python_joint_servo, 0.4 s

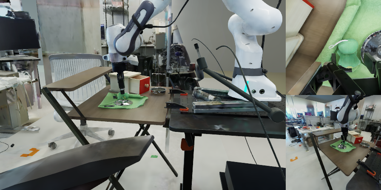R joints 30 43 -29 -108 16 142 -25, 612 -12 52, -6 -16 -99, -32 94 -13, 56. Camera 248 1110 355, 21 -94 -27, -98 -22 0
arm.servo_j([0.516, 0.749, -0.513, -1.889, 0.285, 2.478, -0.431])
arm.gripper.move(0.056)

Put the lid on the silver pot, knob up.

arm.servo_j([0.525, 0.590, -0.477, -2.005, 0.332, 2.498, -0.471])
arm.gripper.move(0.044)
